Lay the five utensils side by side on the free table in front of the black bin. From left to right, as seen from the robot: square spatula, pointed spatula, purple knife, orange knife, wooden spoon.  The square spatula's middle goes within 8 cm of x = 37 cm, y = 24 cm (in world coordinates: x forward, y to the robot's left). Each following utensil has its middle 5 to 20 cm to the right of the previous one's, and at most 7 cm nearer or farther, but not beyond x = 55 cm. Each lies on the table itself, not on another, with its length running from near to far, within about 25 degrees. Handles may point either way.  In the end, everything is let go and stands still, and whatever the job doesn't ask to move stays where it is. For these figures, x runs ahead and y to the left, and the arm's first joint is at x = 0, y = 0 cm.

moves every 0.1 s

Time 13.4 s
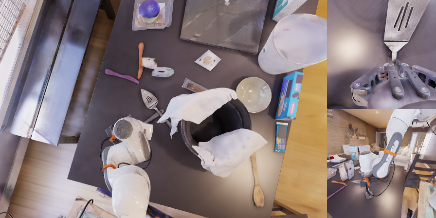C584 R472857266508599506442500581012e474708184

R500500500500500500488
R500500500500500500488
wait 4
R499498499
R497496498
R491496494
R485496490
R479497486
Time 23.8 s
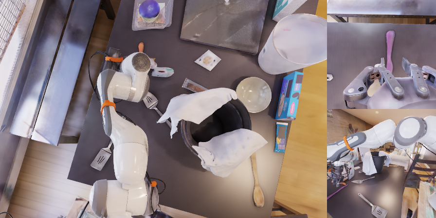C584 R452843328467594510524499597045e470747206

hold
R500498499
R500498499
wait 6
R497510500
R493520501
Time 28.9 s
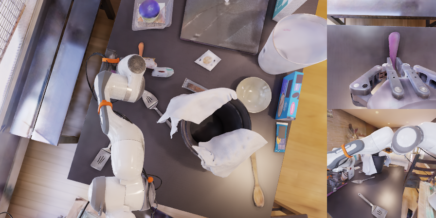C584 R447850330466594511525497597017e467753207

R503474486
R501487488
R500497491
R499500494
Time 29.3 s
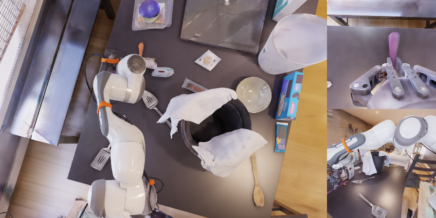C584 R447845327467594510524498597017e468747206

R500499496
R500497498
R501495499
R500495500
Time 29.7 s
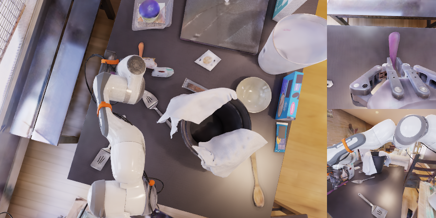C584 R447846326467594510524498597017e469746206

R500497500
hold
hold
R500502500
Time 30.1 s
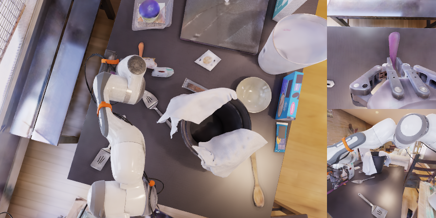C584 R447845326467594510525498597017e469745205

hold
hold
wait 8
R495497488500496500490
R489494474500492500490
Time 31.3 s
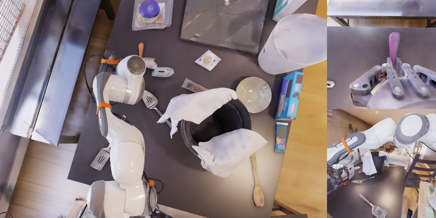C584 R447845325467594510524499597017e469743205

R479488450500484500490
R472483429500477500490
R474479411500470500490
R481477400500466500490
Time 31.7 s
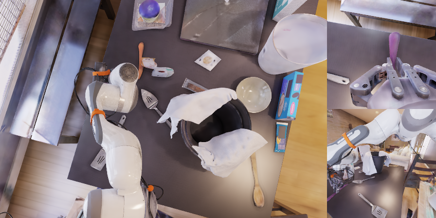C584 R439843311466594503505499600017e470731200

R497479395500463500490
R511482394500461500490
R527487398501459500490
R538491402501457500490
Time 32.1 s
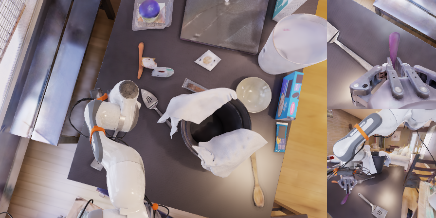C584 R442839284466594490470499595017e474714189

R545492406501456500490
R547493410501456499490
R547492413501457499490
R546491415501458499490
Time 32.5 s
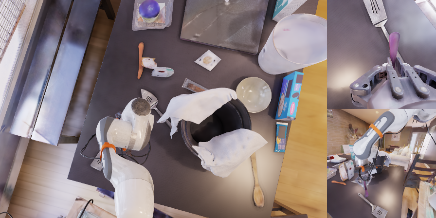C584 R457840260472594479436498577017e478705178

R544496418500460499490
R543501422500462499490
R535514436500468499490
R527524450501472499490
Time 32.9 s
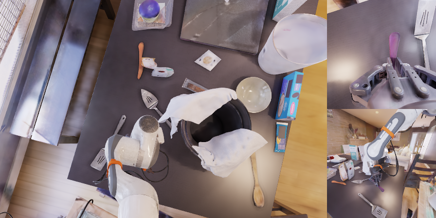C584 R470842237479593470416499554017e479699170

R517530470502479499490
R509532485503484500490
R504528497503488500490
R501525504502490500490
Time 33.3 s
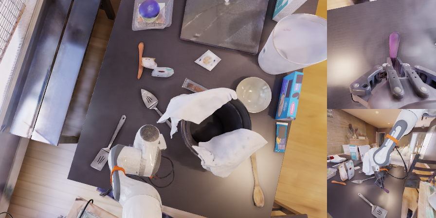C584 R473851230483593468411499545017e481700171

R500520508502492500490
R499516509502493500490
R500512511502493500490
R500510511502494500490
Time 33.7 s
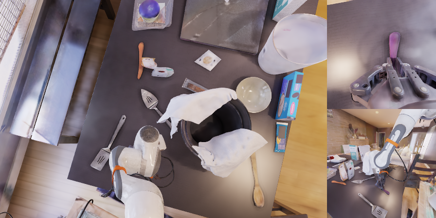C584 R473855229483593468410499544017e482702173

R501507512502494500529
R501506512502494500529
R501504512502494500528
R501504512502494500519
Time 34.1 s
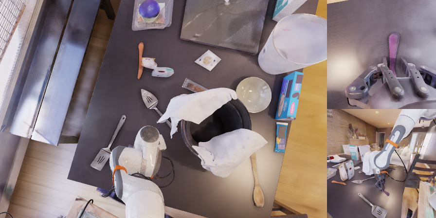C584 R473855229483593468410499544040e483702173

R500503512502494500510
R500504512502494500500
R499503510502495500500
R499503507501496501500
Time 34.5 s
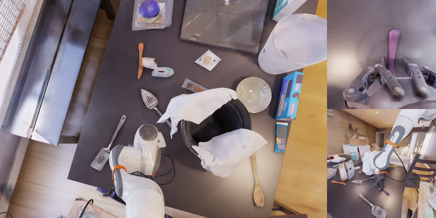C584 R473856231485594469408499540046e483703174

R499501504
hold
hold
R500498498
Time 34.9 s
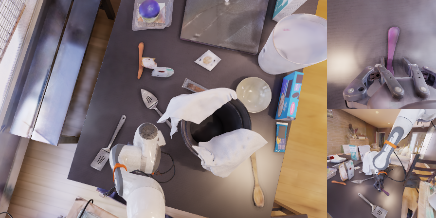C584 R473857232485594469408498538046e484704175

R500498498
R501498497
R501498497
R501499497
R500499497
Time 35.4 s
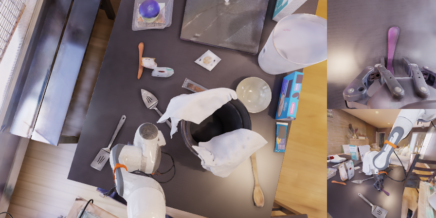C584 R473857232485594469408498539046e484704175

R500499497
R499499497
R499499497
R500499498
R500499498
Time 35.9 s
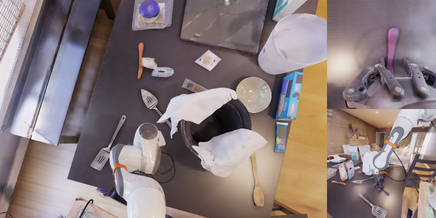C584 R473857232485594469408498538046e484704175

hold
hold
hold
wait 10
R501485500
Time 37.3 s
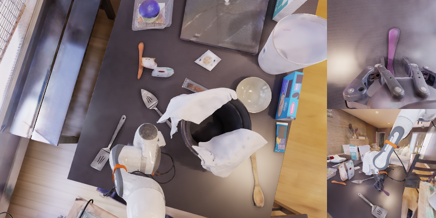C584 R473856232485594469408498538046e483703174

R501470500
R507457492502499499500
R512450484504498499500
R524456465506496498500
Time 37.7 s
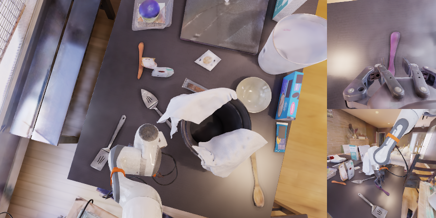C584 R476846230487594470407499536046e480697167

R534464449508494498500
R542478436510492498500
R547488432512490497500
R551495432515489496500
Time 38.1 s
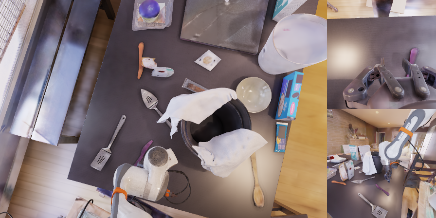C584 R490840212492596475404499528046e472688152

R554497434516488496500
R561496445517488496500
R569495456517487496500
R577495475517487497500
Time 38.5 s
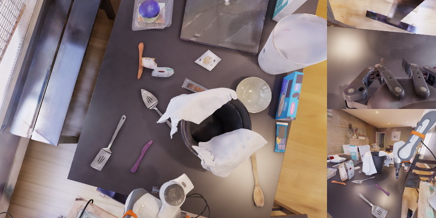C584 R508839193497599488401499515046e467684142

R583497491517487497500
R586499506517487498500
R589502517516487499500
R592505524515488500500
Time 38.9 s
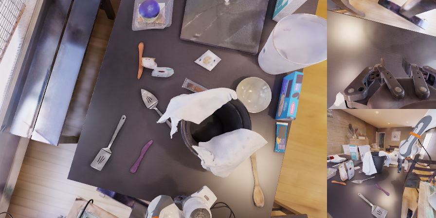C584 R532836190499600502400499502046e473685140

R595508526514489500500
R597511526513490500500
R598513525511491501500
R597514524508494502500
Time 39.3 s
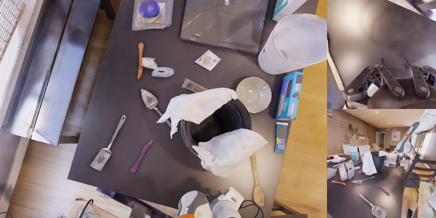C584 R558836194500599513400501492046e487690142

R597514525505496502500
R597514525504498502500
R598514524502499502500
R596516522
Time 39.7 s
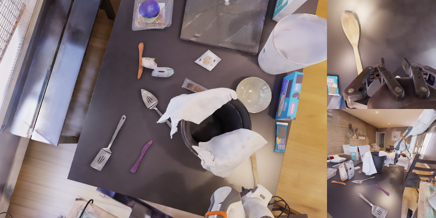C584 R584835199499599517400501490046e502699145

R596518520
R579524517
R562529515
R540527512
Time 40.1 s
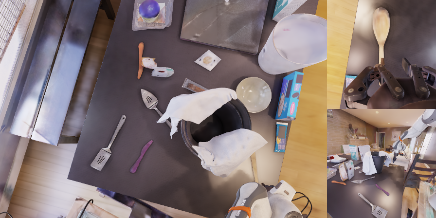C584 R604837203498598517400500490046e513710148

R524523509
R514516506
R509511504
R507509503
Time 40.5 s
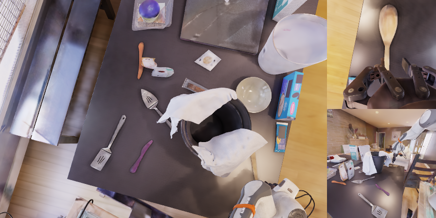C584 R607840204498598517400500490046e517714149

R506509503
R505509503
R504508502
R502505501
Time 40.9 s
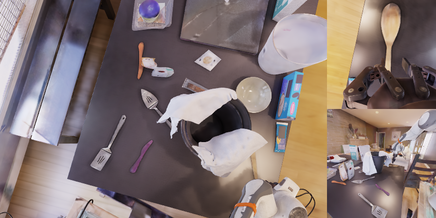C584 R608842205498598517401499490046e518716149

R501502500
hold
R500498499
R499498499
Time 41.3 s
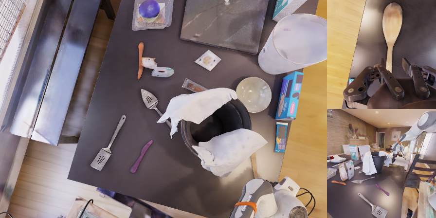C584 R609843205498599517401500489046e519717150

R499498499
R498499499
R498498499
R498498499
R498498499
R498498499
R498509502
R497519505
R497529507
R499537508
R502536507
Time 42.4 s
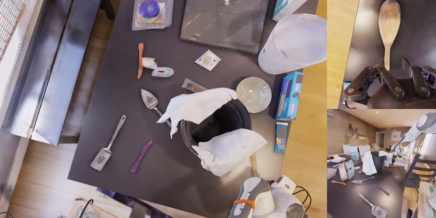C584 R606848206495599516401497488046e520719151

R506532507
R509525507501501497500
R510519506501501497500
R511514506501501497500
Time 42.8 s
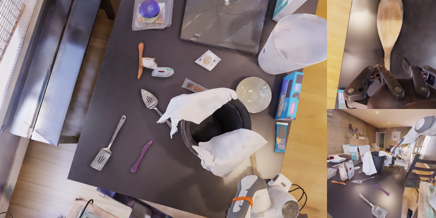C584 R605855206495599516401497488046e522723152

R510511505501501497500
R510510505501501497500
R509509505501501497500
R509508505501501497500
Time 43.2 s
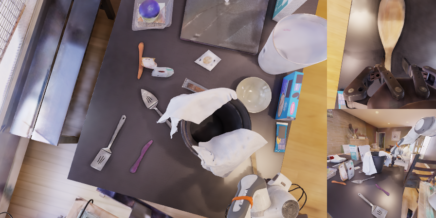C584 R606856207495599516401497488046e522724152

R509508504501501497500
R509507504501501497500
R509507504501501497500
R507507504
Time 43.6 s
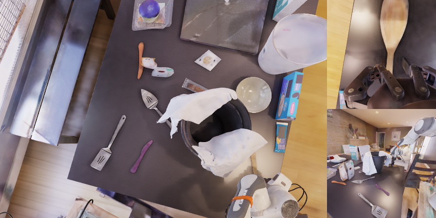C584 R607856207497599517401499489046e522724152

R504505503
R502503502
hold
hold
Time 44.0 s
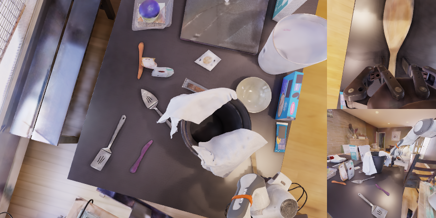C584 R608858208498599517401500489046e523726153

R500498500
R499498500
R498498499
R498499499
R498499499
R498499499
R498499499
R498499499
R498499499500500501460
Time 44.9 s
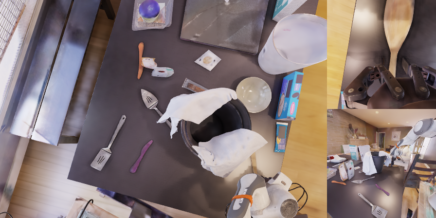C584 R608858208498599517401500489044e523726153

R498499499500500501460
R498499499500500501460
R498499499500500501467
R498499499500500501477
